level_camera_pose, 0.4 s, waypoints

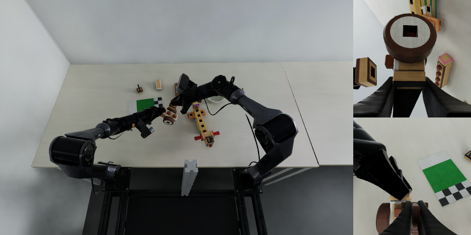R -14 696 461, -78 62 8, 21 15 97, 5. L -77 751 443, 77 37 52, -48 87 10, 31. Camera 934, 0 88 48, 100 0 0
R496674365422562508521515597005 L481688361577537552452587510031

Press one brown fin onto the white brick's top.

R493678361420560504517516597000 L480690361576539551450586509000
